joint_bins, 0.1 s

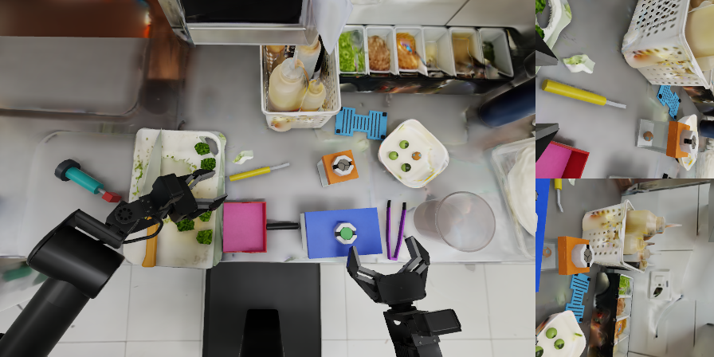R joints 70 -9 -7 -148 -7 3 6, 254 -233 175, 95 15 -28, 16 -99 3, 107. L joints 11 44 -18 -126 18 36 -31, 361 111 79, 39 -72 -58, -87 -49 1, 55. Camera 293 -6 707, 14 -1 -99, 0 -100 1

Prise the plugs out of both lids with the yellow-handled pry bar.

128 128 128 128 128 128 128 255 122 127 123 133 125 125 124 112
